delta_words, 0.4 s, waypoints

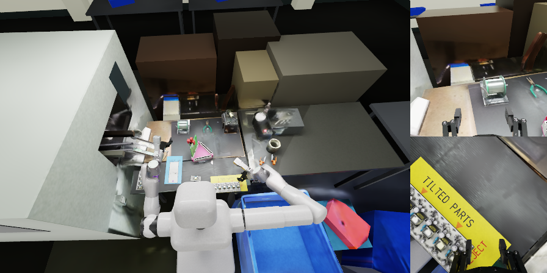R 236 1265 456, -31 90 30, 66 -2 75, 43. L -298 1080 663, 8 26 96, 100 1 -9, 70. Camera 1330, -1 85 53, 100 2 0

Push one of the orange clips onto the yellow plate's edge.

R right 60 up 1 away 36 tipaway 4 cw 25 tipright 2 close 1
